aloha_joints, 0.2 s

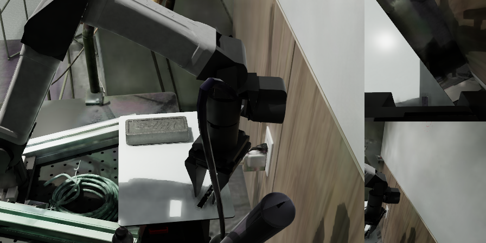R joints -8 118 91 -63 0 -65, 359 -91 70, -2 0 -100, 83 -55 -1, 30. Camera 272 -628 674, 6 77 -63, 100 -8 0
[-0.140, 2.064, 1.582, -1.103, 0.002, -1.127, 0.41]

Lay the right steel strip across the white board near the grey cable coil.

[-0.142, 2.064, 1.575, -1.095, -0.002, -1.114, 0.41]
